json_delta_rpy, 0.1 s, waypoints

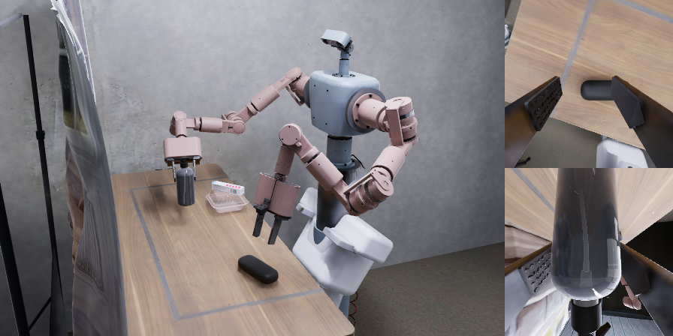R 623 -96 200, 15 83 -54, -98 18 1, 69. L 494 421 174, 32 12 -94, 34 -94 -1, 62. Camera 995 1671 889, -33 -88 -34, -94 35 0

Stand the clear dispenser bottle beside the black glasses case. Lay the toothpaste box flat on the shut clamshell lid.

{"right": {"position": {"x": 0.1, "y": 0.0, "z": -0.3}, "rotation": {"roll": -0.3, "pitch": 0.0, "yaw": 0.1}, "grip": 0.74}, "left": {"position": {"x": -1.0, "y": 3.4, "z": 1.1}, "rotation": {"roll": 0.0, "pitch": -0.2, "yaw": -0.5}, "grip": 0.76}}
